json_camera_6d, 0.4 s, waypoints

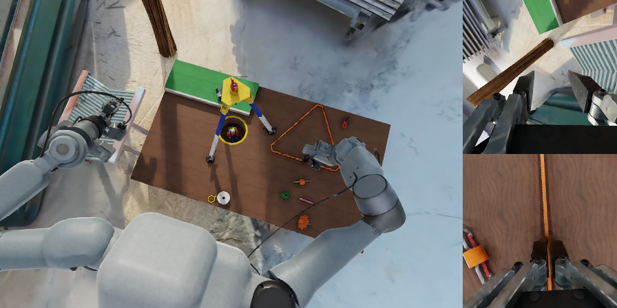R 307 28 1413, -33 12 94, 32 -92 23, 4. L -358 -158 1061, 14 -50 85, -62 63 47, 43. Camera 1541, 0 -24 -97
{"right": {"position": [0.307, 0.028, 1.413], "rotation": [-0.888, -0.371, -0.270, 0.316, -0.921, 0.227], "gripper": 0.004}, "left": {"position": [-0.358, -0.158, 1.061], "rotation": [0.772, 0.596, 0.221, -0.620, 0.626, 0.473], "gripper": 0.043}}

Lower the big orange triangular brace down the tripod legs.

{"right": {"position": [0.316, 0.018, 1.356], "rotation": [-0.891, -0.365, -0.269, 0.308, -0.923, 0.230], "gripper": 0.000}, "left": {"position": [-0.381, -0.143, 1.065], "rotation": [0.863, 0.494, 0.106, -0.469, 0.706, 0.530], "gripper": 0.044}}
